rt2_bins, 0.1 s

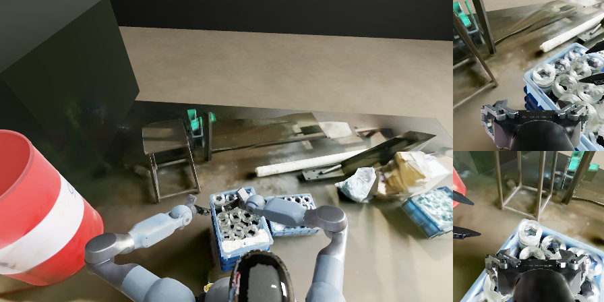R 593 86 546, 44 44 -78, 71 -70 0, 101. L 549 243 549, 58 -21 -79, -34 -94 0, 102. Camera -64 72 1782, 65 4 -76, 7 -100 1

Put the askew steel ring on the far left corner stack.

0 127 126 129 128 128 128 3 128 128 128 128 128 128 2
